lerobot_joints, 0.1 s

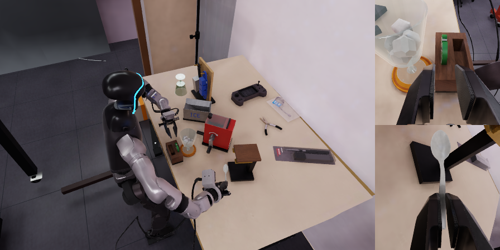R joints -44 -89 81 33 49 -50 13, 318 -307 96, 80 40 -45, 60 -46 66, 8. L joints -54 71 -69 -22 -52 -1 -30, 200 4 90, -1 -91 -42, -100 1 -1, 22. Camera 29 -636 965, 23 60 -77, 93 -36 0
{"right_j1.pos": -43.5, "right_j2.pos": -89.1, "right_j3.pos": 81.3, "right_j4.pos": 32.6, "right_j5.pos": 49.4, "right_j6.pos": -50.4, "right_j7.pos": 13.4, "right_grip.pos": 10, "left_j1.pos": -54.5, "left_j2.pos": 70.8, "left_j3.pos": -68.6, "left_j4.pos": -22.3, "left_j5.pos": -51.9, "left_j6.pos": -0.8, "left_j7.pos": -30.2, "left_grip.pos": 27}

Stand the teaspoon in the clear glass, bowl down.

{"right_j1.pos": -49.2, "right_j2.pos": -89.0, "right_j3.pos": 77.6, "right_j4.pos": 35.1, "right_j5.pos": 27.4, "right_j6.pos": -62.7, "right_j7.pos": 4.3, "right_grip.pos": 0, "left_j1.pos": -54.4, "left_j2.pos": 70.7, "left_j3.pos": -68.7, "left_j4.pos": -22.3, "left_j5.pos": -52.8, "left_j6.pos": -0.4, "left_j7.pos": -30.1, "left_grip.pos": 27}
